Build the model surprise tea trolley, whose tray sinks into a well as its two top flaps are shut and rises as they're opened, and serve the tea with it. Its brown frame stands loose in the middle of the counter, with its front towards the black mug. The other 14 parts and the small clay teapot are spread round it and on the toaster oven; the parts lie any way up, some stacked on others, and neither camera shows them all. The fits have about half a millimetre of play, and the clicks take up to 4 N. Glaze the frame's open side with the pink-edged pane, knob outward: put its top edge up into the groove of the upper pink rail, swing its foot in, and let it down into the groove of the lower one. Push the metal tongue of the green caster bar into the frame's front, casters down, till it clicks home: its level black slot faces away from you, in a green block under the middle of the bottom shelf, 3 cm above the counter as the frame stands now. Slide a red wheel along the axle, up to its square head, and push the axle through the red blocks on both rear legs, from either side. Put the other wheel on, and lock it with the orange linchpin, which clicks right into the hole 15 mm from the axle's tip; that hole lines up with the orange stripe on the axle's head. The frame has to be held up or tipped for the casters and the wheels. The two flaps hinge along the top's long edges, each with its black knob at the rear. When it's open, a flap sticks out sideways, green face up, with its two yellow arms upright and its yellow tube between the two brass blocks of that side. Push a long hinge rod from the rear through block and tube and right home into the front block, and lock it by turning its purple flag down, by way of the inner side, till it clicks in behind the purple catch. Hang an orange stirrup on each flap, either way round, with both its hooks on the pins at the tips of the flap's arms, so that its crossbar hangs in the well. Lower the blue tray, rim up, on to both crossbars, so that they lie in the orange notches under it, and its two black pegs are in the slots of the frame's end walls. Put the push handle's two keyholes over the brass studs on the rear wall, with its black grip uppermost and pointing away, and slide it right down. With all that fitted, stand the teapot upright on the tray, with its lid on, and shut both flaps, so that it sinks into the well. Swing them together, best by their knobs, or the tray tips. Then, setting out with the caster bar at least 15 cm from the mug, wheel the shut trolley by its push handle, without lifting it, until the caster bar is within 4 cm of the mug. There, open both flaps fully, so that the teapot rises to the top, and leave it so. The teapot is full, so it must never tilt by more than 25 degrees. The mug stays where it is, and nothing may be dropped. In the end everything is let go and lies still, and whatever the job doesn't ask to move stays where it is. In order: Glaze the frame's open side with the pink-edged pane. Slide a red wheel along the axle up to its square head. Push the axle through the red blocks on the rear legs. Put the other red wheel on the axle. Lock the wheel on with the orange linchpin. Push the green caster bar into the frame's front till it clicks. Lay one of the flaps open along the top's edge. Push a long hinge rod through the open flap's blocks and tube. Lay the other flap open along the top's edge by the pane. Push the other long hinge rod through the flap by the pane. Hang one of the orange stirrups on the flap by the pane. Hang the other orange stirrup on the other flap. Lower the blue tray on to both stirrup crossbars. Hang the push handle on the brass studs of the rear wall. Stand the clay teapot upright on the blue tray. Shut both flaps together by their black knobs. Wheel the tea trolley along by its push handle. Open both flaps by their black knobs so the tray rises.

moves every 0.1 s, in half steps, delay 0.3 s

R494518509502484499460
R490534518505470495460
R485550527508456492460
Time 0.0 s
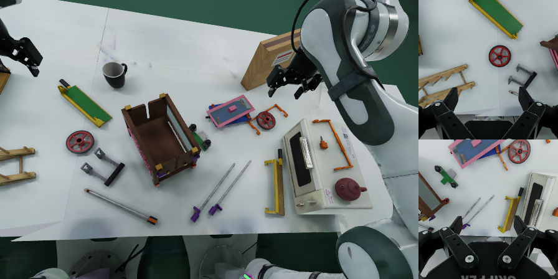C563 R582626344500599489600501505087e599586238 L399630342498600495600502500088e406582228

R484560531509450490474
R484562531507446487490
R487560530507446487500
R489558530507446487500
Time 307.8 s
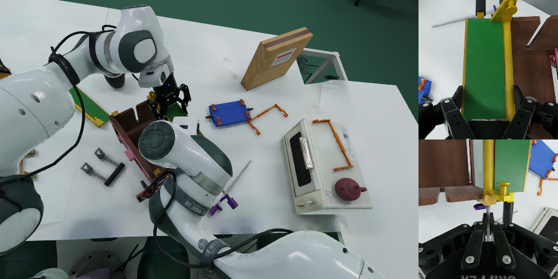C563 R523666305533591526571458556007e583582204 L504666340536586463422506438073e424602259

L493498504
L495498505
R505500497 L497498503
R505500497
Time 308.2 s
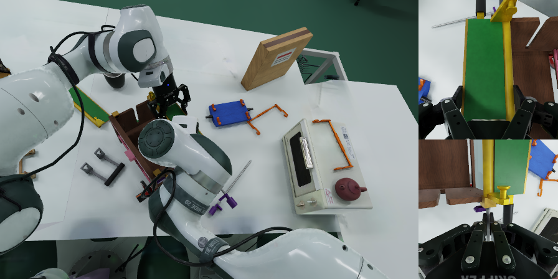C563 R522666306533591526571458557007e584582205 L504666339537585462422506438073e424602259

R505500497
R505500497
R505500497
R505500497
R505500497
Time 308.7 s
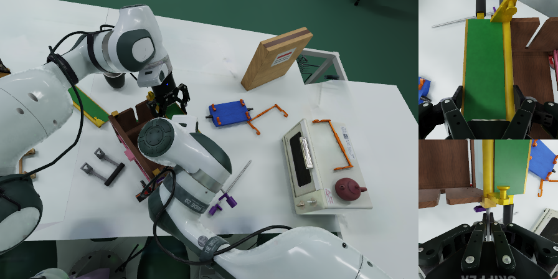C563 R522666306533591525571459557007e584582205 L503666339537585462422506438073e423602259

R505502497
R505502497
R505502497
R505502497
R505502497 L499500504
R504502499 L499500504
R504502499 L499500504
R504502499 L499500504
R504500499 L497500503
L497500503
L497500503
R502500499500500500533 L497500503
R502500499500500500533 L497500503
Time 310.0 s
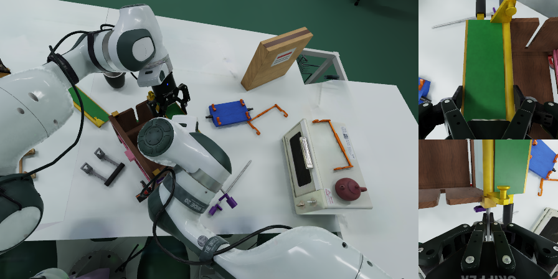C563 R522666305533591525571459557007e584582205 L503666339537585462422505438073e424603259

R502500499500500500533 L497500503
R496502501500498502521
R492504500500498502508 L503506495
R492506500 L506506493
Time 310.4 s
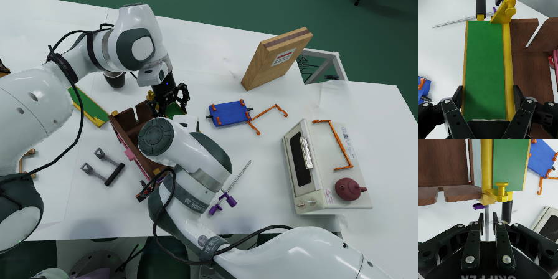C563 R523666305534591525571458556031e584582205 L503665340537585462422506437073e424603259

R492506500 L506506493
R492506500 L506506493
R492506500 L505506495
R492506500 L503506497
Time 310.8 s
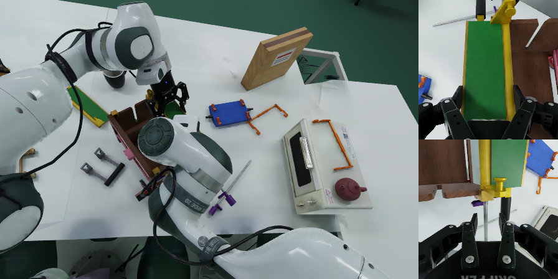C563 R523665305534591525571458556040e583582205 L503665341537585463422506437073e424603259

R492506500 L501506496
R494506501 L500506498
R484468488 L500506498
R475430476 L500504500
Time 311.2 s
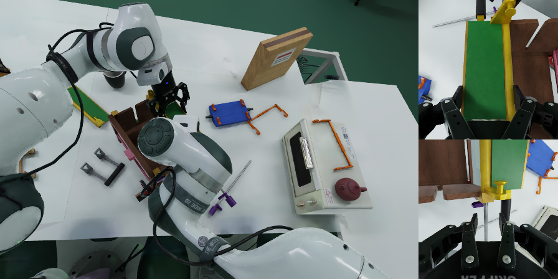C563 R523665305534591525571458556040e583582205 L503665340536585462422506437073e424603259

R497434454496498507500 L498504501
R526450432491500512500 L495504503
R557470425489500512500 L495504503
R579482420489500512500 L495502503
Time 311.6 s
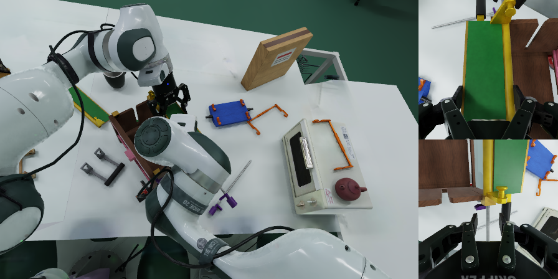C563 R519661304532591525571459557040e584583202 L504665339536585462422505438073e424603259

R588492416491500512500 L497502503
R586496416490500514500 L497500503
R586498414490500514500 L497500503
R585500411490500516500 L497500503
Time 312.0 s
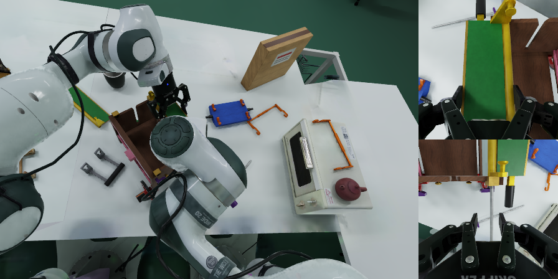C563 R524659296526595520574468559040e586584193 L504666339537585462422505438073e424603259

R580500412490500516500
R579502412490500518500
R576502415490498516500
R568502420490498516500
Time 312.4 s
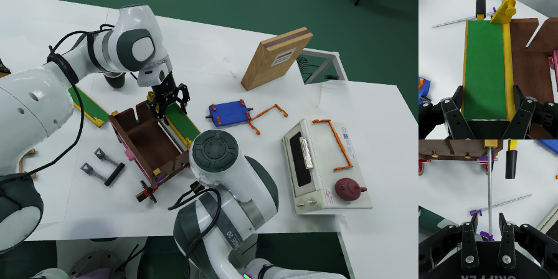C563 R535659286519597514576476560040e591587178 L503666340537585462422505437073e424603259

R555502433490498514500
R538516452493498511500
R525528465496498507500
R516534475497498505500
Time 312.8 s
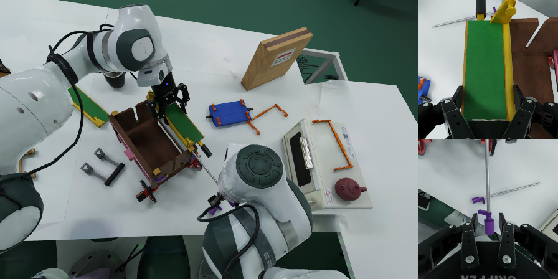C563 R545659275512599509578485561040e597592166 L503666340537585462422506437073e423603259

R510532482497498505500
R507528489499498506500
R504522493499498506500
R504520493499498506500
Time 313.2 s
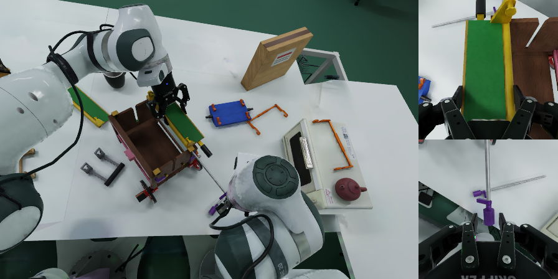C563 R549663271510599507579487561040e600595162 L503666340537585462422506437073e423603259

R502520492501496506500
R502518492501496506500
R502514492501498506500
R500506492
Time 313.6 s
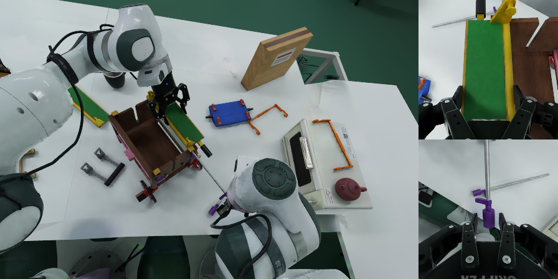C563 R550666271510599506579488561040e600595161 L503666340537585462422506437073e423603259

R499502494
R497500493
R497500493
R497500493
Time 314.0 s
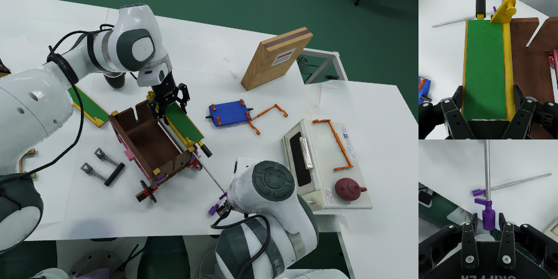C563 R550668271510599506579488561040e600595161 L503666340537585462422506438073e423603259

R499498496
hold
hold
hold
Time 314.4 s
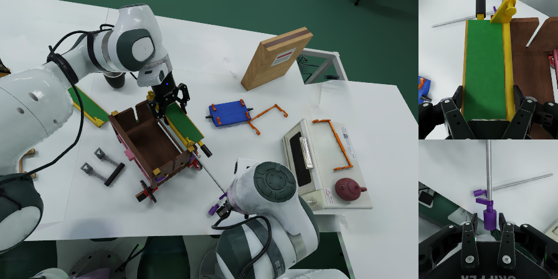C563 R550668270508599506579490561040e600596160 L503666340537585462422506438073e423603259

hold
hold
hold
R501502502507498489500
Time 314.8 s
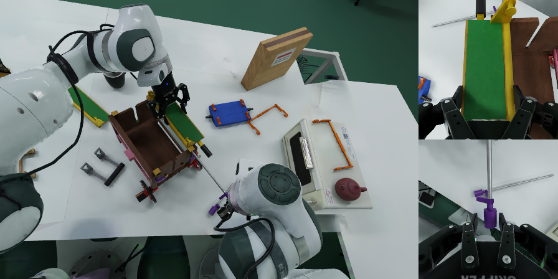C563 R550668270507600507578490561040e601597159 L503666340536585462422506438073e424603259

R503502505515498481500
R506502508521498470500
R510502511527500465500
R512500509523504471500
R512498509517506481500
R514496510511508488500
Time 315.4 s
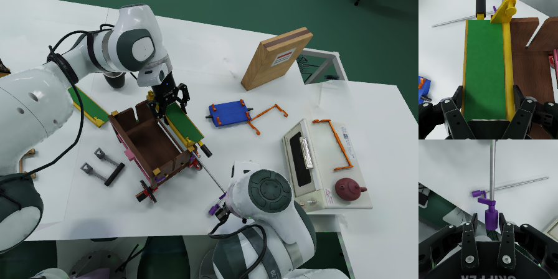C563 R549668270513598512576483563040e600597158 L503666340536585462422506438073e424603259

R514496511508508492500
R514496511506506491500
R512496511506506491500
R508496508506506493500
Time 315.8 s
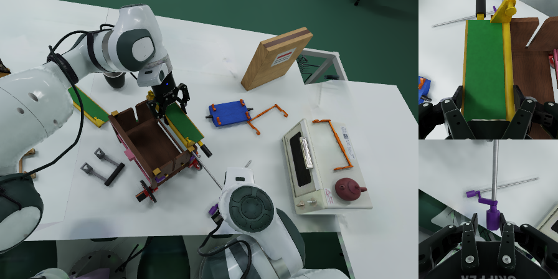C563 R549669270519597517574474562040e599599156 L503666340536585462422506438073e424603259

R503498505503504495500
R500496502
R498496501
R498494500
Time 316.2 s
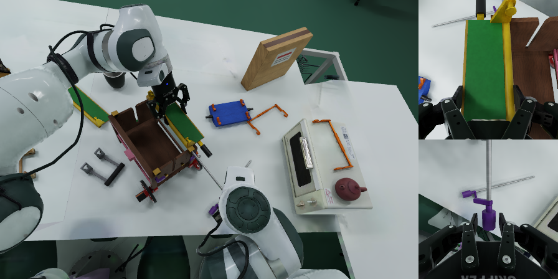C563 R551669271523595519574470560040e598599156 L503666340536585462422506438073e424603259

R498496500
hold
hold
hold
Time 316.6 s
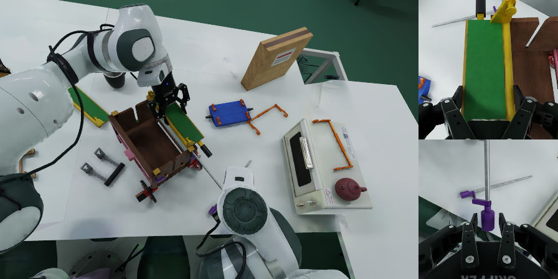C563 R551668272524595520574469559040e598599156 L503666340536585462422506438073e424603259

hold
R500500498498500501460
R500500498498500501460
R500500498498500501461
R500500498498500501477
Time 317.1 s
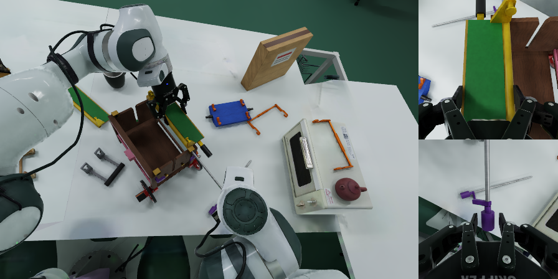C563 R551668272524595520574469559039e598599156 L503666340536585462422506438073e424603259

R500500498498500501477
R500500498498500501477
hold
hold
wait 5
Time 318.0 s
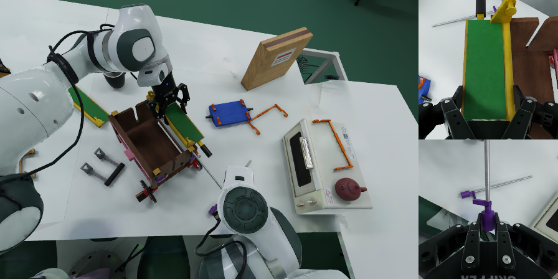C563 R551668272524595520575469559023e598599156 L503666340536585462422506438073e424603259

hold
R484500517497500505490
R465500537491500510490 L502498500
R450500556489500514490
R435500573486500517490 L504500499
R426502585485498521490 L504498499
R423502591485498521490 L504498499
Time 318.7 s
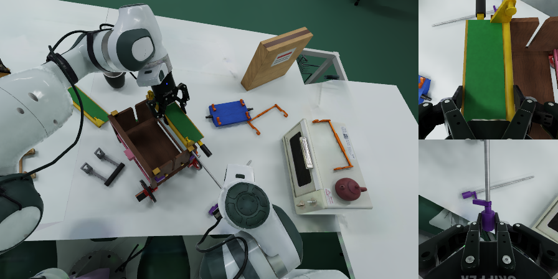C563 R550668273522596517575472559023e597597159 L503666340536585463422506437073e424603259

R423502591484498523490 L504498499
R423502589485498521490 L504498499
R423500589487498522490 L505500497
R423500589489498522490 L504500499
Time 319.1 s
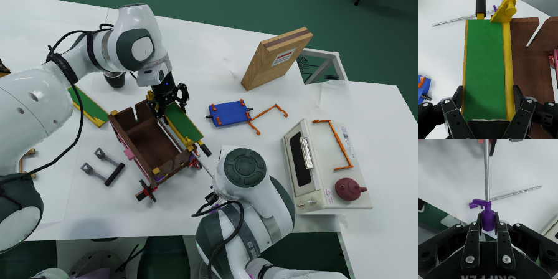C563 R541668283513599508578485561023e593589174 L503666340536585463422506437073e424603259

R438500570492498517490 L504500499
R446500563494498515490 L504500499
R449500558497498514490 L504500499
R460500546500498510490 L504502499
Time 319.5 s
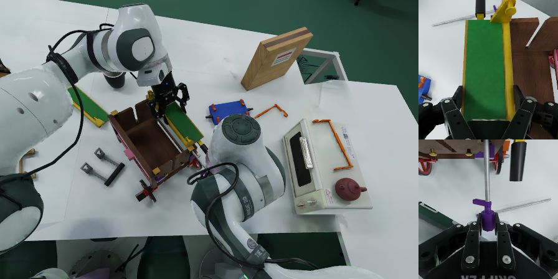C563 R534668291505600501579495562023e591584187 L503666340536585463422506437073e424603259

R463500543503498507490 L504502499
R466500539505498505490
R466500539505498503490
R466502539506498501490
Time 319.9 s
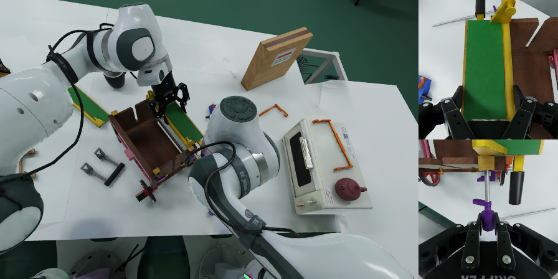C563 R529668297501600497579501562022e590582197 L503666340536585463422506438073e424603259

R471502536506500501490
R471502534508500500490 L500500500
R472500532508500500490 L502498499
R472498532509500498490 L503498497
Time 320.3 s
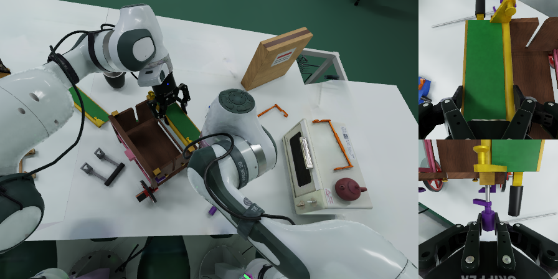C563 R526668300498600496578504562022e590581201 L504666340536585462422506438073e424603260

R475498529509500498490 L503498497
R478498525510500500490 L505498495
R478496524510500500490 L506496493
R478494524510500500490 L508496492498500500490
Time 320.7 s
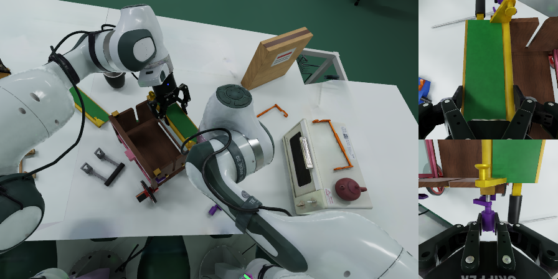C563 R525668302498600496578504563022e590581204 L504666340536585462422506438073e424603260

R478494524510500500490 L509496490
R478494524510500500490 L508496492
R478494524510500500490 L506496491
R478494522510500500490 L506494493
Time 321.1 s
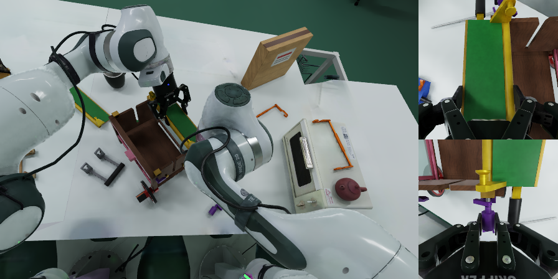C563 R524668302498600496578504563022e589581205 L504666339536585462422506438073e424603260

R483494519508500500490 L503494495
R484496515508500502490 L506494493
R484496515505500503490 L506494493
R485496513505500503490 L506494491
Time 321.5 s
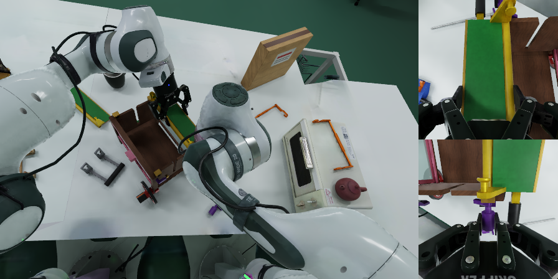C563 R524668303499600498578502563022e589581205 L504666339536585461421505438073e424603260

R487496513 L508494492
R487496511 L508494492
R487496511 L508494492
R487496511 L509494490
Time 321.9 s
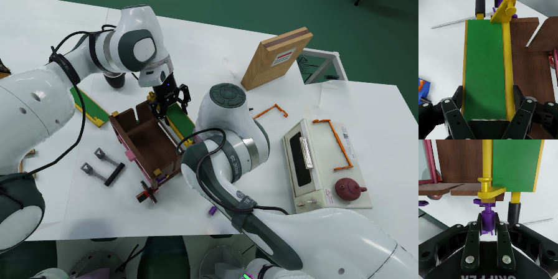C563 R523668304500600499578501563022e589581205 L504666339536585461422505438073e424603260

R487496511 L509494490
R487496511 L509494490
R487496511 L509494490
R487496511 L509494490
R487496511 L509494490
R487496511 L509494490
R490498508504500501490 L506496491
R495502505505502497490 L504498493
R497504505 L503498495
R497504505511502488490 L503498495
R499504506519502480490 L503498495
R499504506525502471490 L503498495
R501504506528502470490 L504498493
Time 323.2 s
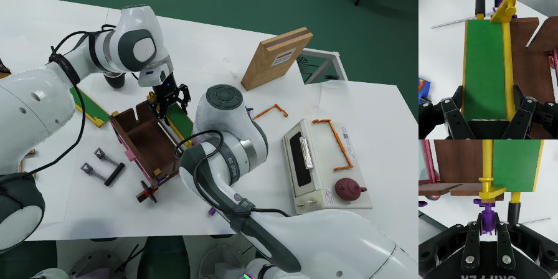C563 R523667304502600500578498563022e588581205 L504666340536585461422505438073e424603260

R501504506528500468490 L504498493
R501504506528500470490 L504498493
R503504507528500470490 L504498493
R503502505528502470490 L506498491
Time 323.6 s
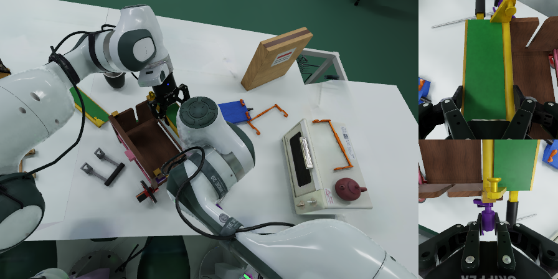C563 R524667304519597514576476561022e587582204 L504666340536585462422505438073e424603260

R503502505526502467490 L506498491
R503502505526502467490 L506498491
R503502505526502467490 L506498491
R505502505524502467490 L506498491
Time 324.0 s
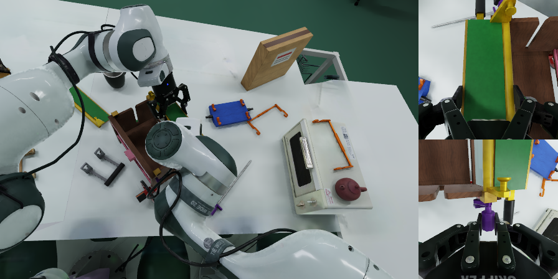C563 R524667305535589529569455556022e585582204 L504666340536585462422505438073e424603260

R503500507524502467490 L506498493
R503500507524502467490 L504498493
R503500507524502467490 L504498493
R502500509524502467490 L504498493
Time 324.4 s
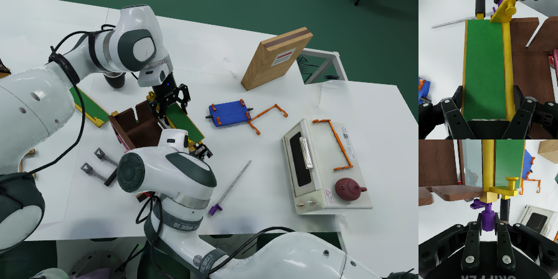C563 R524667305548578540561437549022e584582208 L504666340536585461422505438073e424603260

R502500509526502467490 L503498495
R502498509527502465490 L501498494
R502498509527502465490 L501498494
R502498509527502463490 L501498494
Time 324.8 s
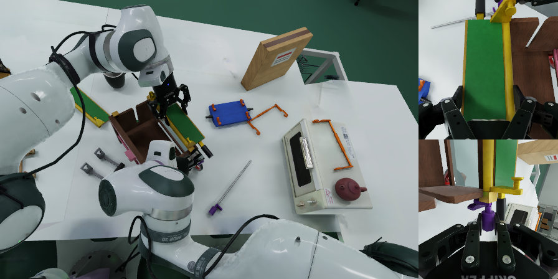C563 R525667305561562550548422539022e582583218 L504666339536585461422505438073e424603260

R502498509519502474490 L501498494
R502500509512502482490 L501498494
R502500509507502489490 L501498494
R502500509504500493490 L501498494
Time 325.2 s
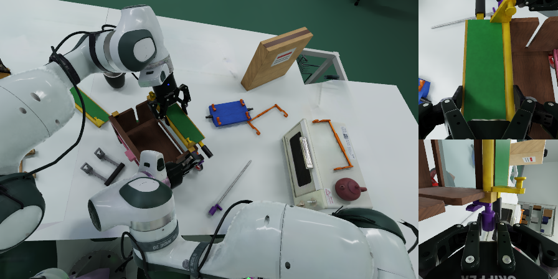C563 R525666305570543557534410527023e580587231 L504666339536585461422505438073e424603260

R502500509503500495490 L501498494
R502500509503500495490 L501498494
R502500509503498495490 L501498494
R502500509503498495490 L501498494
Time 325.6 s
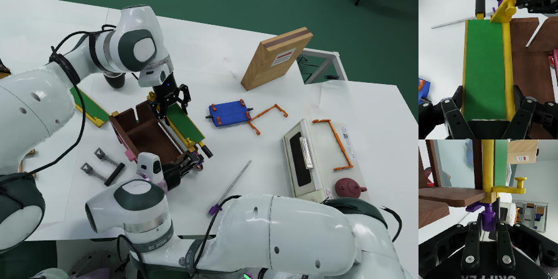C563 R525666305571541557532409525023e578588235 L504666339536585461422505438073e424603260

R502500509503498495490 L501498494
R502500509503498495490 L501498494
R502500509503498495490 L501498494
R502500509503498495490 L501498494
R502500509503498495490 L501498494
R502500509503498495514 L501498494500500500515
R502500509503498495513 L501498494500500500515
R502500509503498495513 L501498494500500500515
R505502505501500494508 L500500498500498500510
R510506494499502494500 L489502510
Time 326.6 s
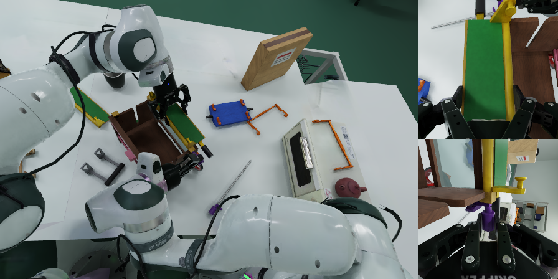C563 R525666305571541557532409525025e578588235 L504666339536585461421505438075e424603260

R511504490497502493500 L482504516
R509500490 L482504516
R511496490 L485504513
R510496492 L492504506
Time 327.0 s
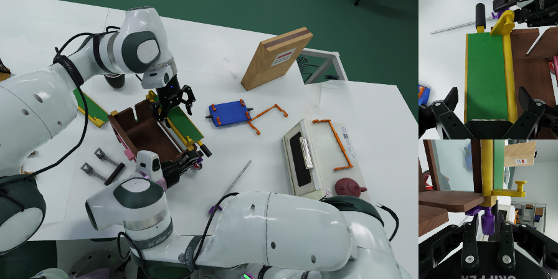C563 R524667307571540558532408524036e577589236 L506666337536584460421505439087e424603260

R508496494
R508498494
R505500495 L493476511
R503500495 L482450524
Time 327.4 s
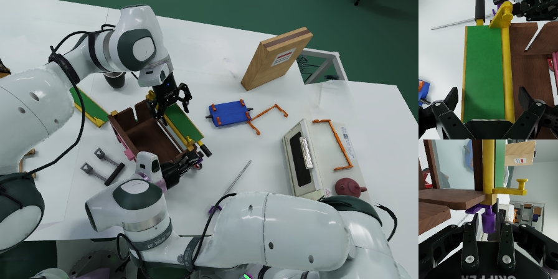C563 R524666307572538558530408524036e577589236 L504666339536584461422505438087e424603260

R503500497 L471430534
R503500497 L454422536501500504500
L443424540502500509500
L439438541503500513500
